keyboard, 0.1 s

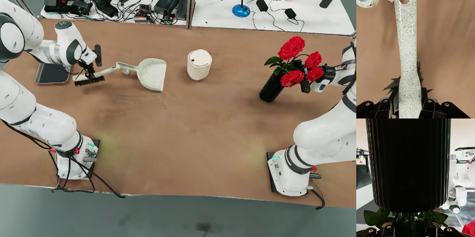R 544 788 677, -99 -1 14, -14 0 -99, 37. L -472 928 740, 2 100 3, 21 2 -98, 35. Camera 1030, 1 89 45, 100 -1 0

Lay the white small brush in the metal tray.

R> x37 L> a10 w5 q3 x35
